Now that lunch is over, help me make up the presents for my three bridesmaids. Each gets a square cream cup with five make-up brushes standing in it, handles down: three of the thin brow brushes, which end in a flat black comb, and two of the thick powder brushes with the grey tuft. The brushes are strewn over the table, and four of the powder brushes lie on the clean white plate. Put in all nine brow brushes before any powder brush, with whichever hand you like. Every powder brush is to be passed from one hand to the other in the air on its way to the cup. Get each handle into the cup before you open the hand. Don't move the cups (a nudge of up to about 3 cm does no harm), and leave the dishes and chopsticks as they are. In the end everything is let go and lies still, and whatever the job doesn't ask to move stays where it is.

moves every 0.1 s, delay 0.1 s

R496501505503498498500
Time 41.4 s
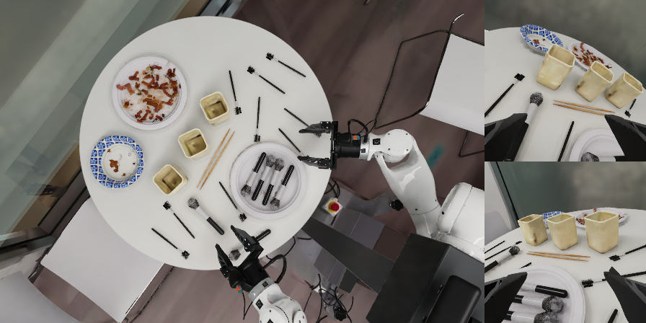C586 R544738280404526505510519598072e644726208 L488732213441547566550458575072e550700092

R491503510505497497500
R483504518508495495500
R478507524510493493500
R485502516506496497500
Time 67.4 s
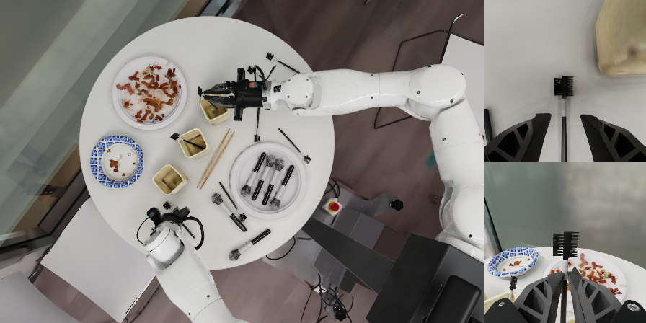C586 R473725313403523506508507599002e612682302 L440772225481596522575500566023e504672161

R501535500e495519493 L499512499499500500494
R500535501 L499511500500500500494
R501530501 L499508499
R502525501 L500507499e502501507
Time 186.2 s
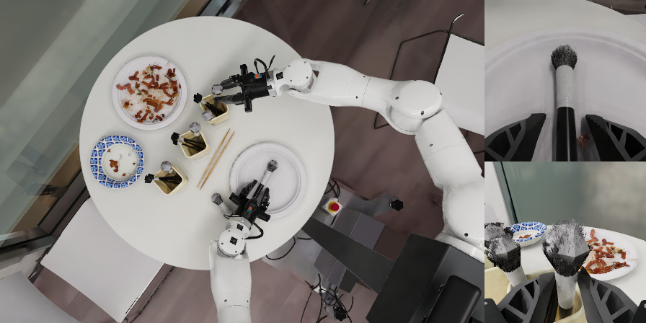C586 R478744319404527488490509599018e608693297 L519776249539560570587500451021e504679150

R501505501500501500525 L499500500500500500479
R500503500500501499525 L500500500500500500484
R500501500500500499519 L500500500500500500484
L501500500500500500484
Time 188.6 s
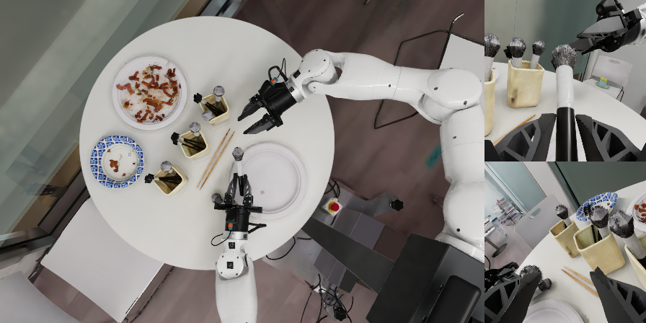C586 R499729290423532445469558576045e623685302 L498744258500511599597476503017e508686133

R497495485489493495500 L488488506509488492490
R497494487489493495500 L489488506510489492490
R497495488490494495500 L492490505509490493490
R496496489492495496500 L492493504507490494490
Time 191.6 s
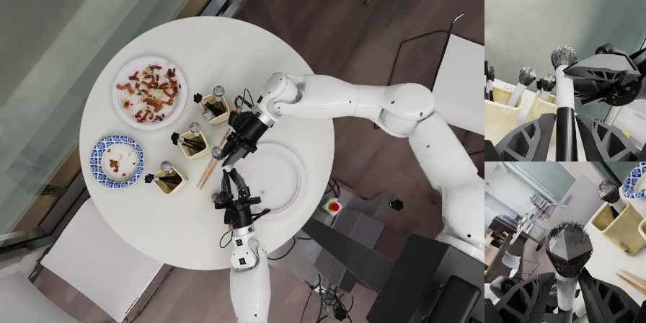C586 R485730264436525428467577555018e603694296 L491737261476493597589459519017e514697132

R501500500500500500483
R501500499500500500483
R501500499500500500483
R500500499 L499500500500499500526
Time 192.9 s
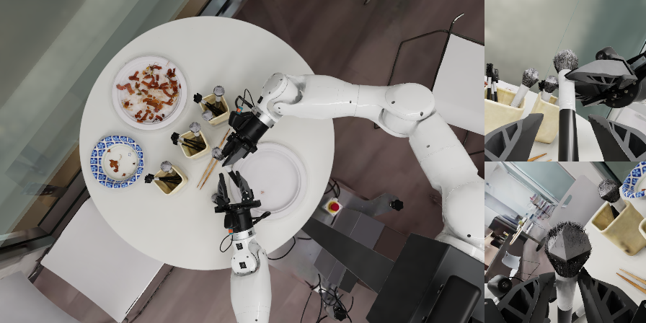C586 R485730264436525428468576556018e604693296 L491735257475493597589459520041e514695126

R499494504503501501490 L501490470497499500500
R498488507506503502490 L503494471494499499500e507484467
R495480509509505503490 L505500472490498499500e508482468
R492477508511506504490 L505503472487496499500
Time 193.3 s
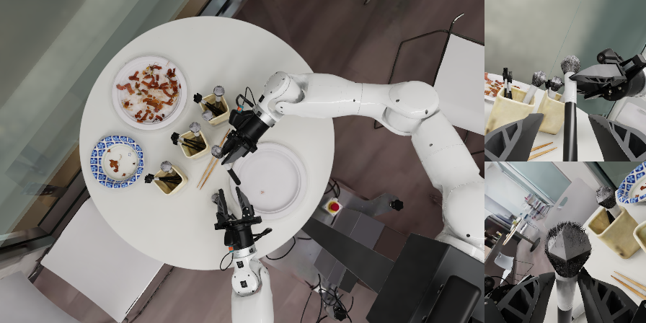C586 R484727267432530433469571563018e606692297 L491734244473502596588460526041e516688115

R488476506513507505490e510499503 L507507475485497499500
R486477505515508505490e508501501 L507509477485497498500
R484479502515509505490 L506510479485496498500
R483480503515509506490 L506511480484496499500
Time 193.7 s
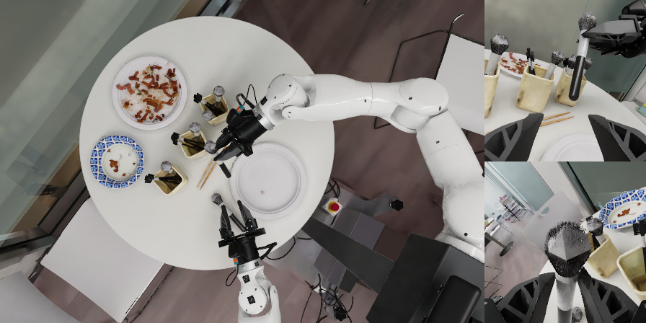C586 R478719270422538450475554580018e609691299 L493738234467525591585466540041e519681106

R483481501515508505490 L506511482484497499500
R482481502515508505490 L506511484485497499500
R481481500515507506490 L505511485485496499495
R481483501516508505490 L505512486484496498495
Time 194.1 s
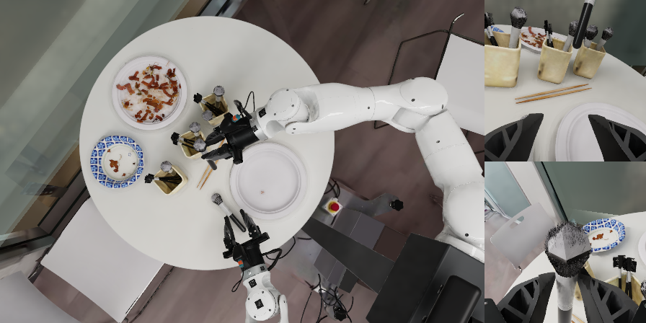C586 R471712271414541470483533593018e607691298 L495744226463547580582476552040e520677102

R480484502516508505490 L504511488484496498495
R480484501515508505490 L504509489484496499500
R481486502515508504490 L504508491485497499500
R482486501515508505490 L504508493485497499500
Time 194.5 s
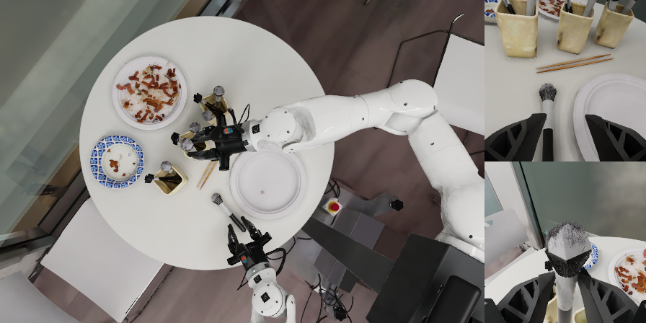C586 R462706273409540491494509599018e600691296 L496750220460566563578487562035e518676104

R486489502514507504490e484505492 L502508494486497499500
R489493501512506503490 L503507495488497499500
R493495501507504503490 L501508495493498500500e497508507
R496498499503502501490 L501508498497500500500e501508502
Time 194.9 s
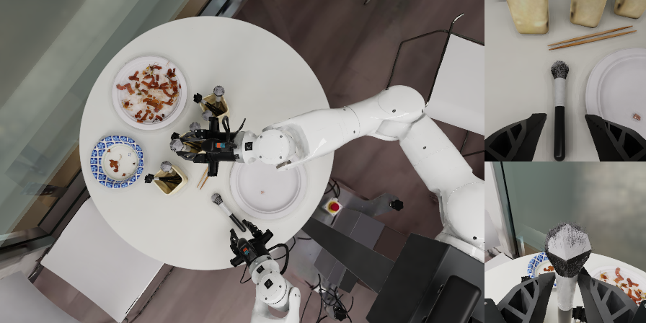C586 R458702274407535505503493600018e595692294 L498754218459576550575497566035e516677108

R498499501502501500490 L501509495
R498499500502501501490 L500507497498499500500
R499500502 L500507497
R499501500502501500490 L501507497498499500500
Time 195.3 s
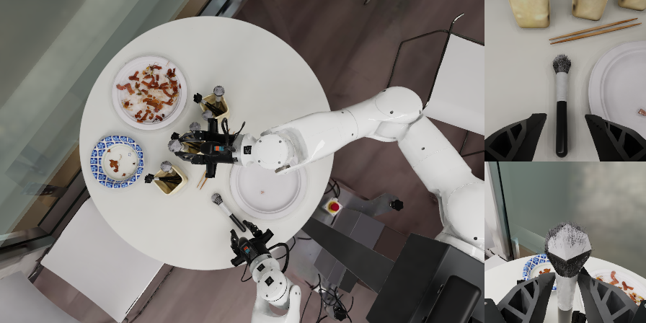C586 R457702274406534508505491599018e594692293 L498757216459578548575499567035e516679109

R499500500 L501507496
R499500499 L501506497498500500500
L500505497
L500502499
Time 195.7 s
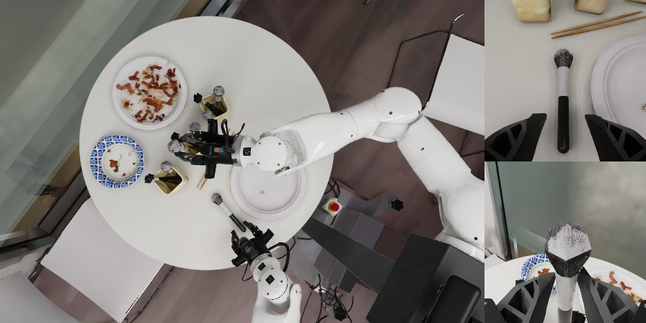C586 R457702274406534509506489599018e594692293 L498758215458578546574500567035e516680110

hold
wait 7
R499510501 L498508501
R499520501 L497515503
R501533500 L496521504
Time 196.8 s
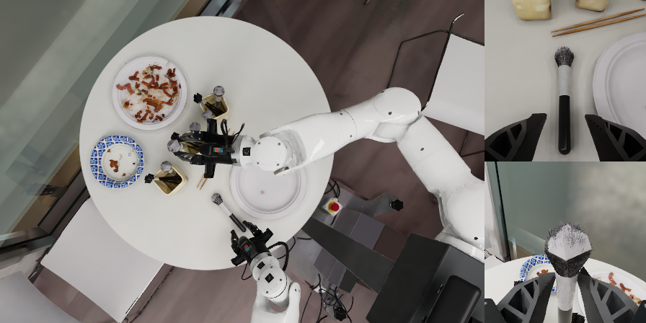C586 R456705275406533509506489599018e594693292 L497762216458579545574501567035e515681111

R501537499500500500490 L496523504
R501537499 L495522503
R502537499 L497518503
R501537500e503517490 L497515503
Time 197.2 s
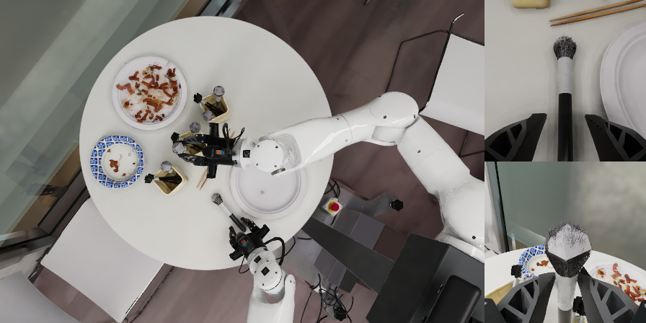C586 R456718274406533509506489599018e595698290 L495770218458579545574501567035e514685115

R501539500e502518489 L498514503
R501538501 L498511502
R501537501 L498509502
R502535499 L498507502
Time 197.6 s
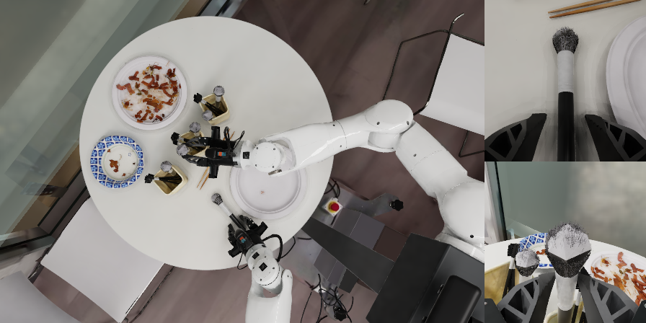C586 R456733275406533509506489599018e596703287 L494774219458579545574501567035e514687117

R502530500 L499506501
R501527501 L500505501
R501521500 L500503501501501499465
R501515499 L501501501501501499465
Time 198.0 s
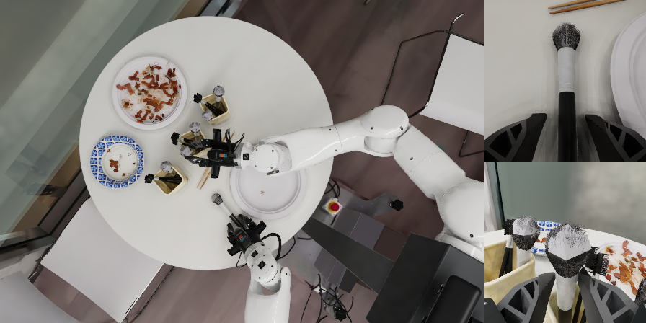C586 R457744275406533509506489599018e595706285 L494776219459579546575500566020e514687118

R500506500500500500525e501506495 L499500499500500500480
R501503500500500499525e501505496 L499500499500500500484
R501501501500501500519 L499500499500500500484
L499500499500499500484
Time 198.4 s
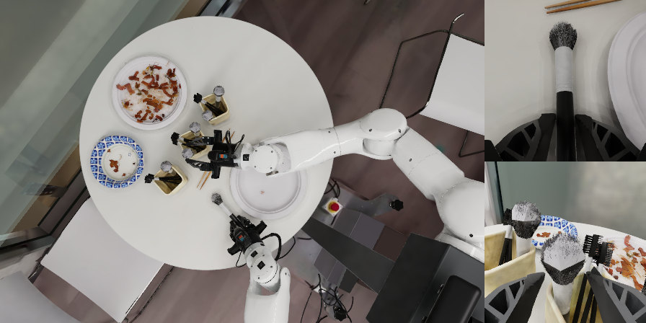C586 R457745275406533510506488599041e595707283 L494776219460579546575500566017e514687117

L499493500
L499486501
R507498498 L498480504
R514496498 L497478506
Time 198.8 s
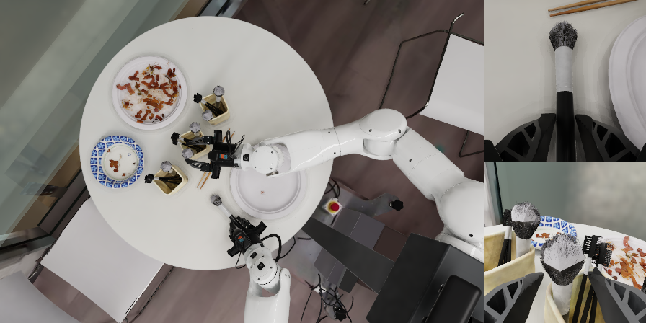C586 R457745274406533510506488599041e597708284 L494773219459579545574500567017e514686116

R520494498 L496478508503501503490
R523492497 L494478509505502506490
R522490494498496499500 L494481509508502508490e505502491
R521489493497493498500 L493481511510503510490e507504491
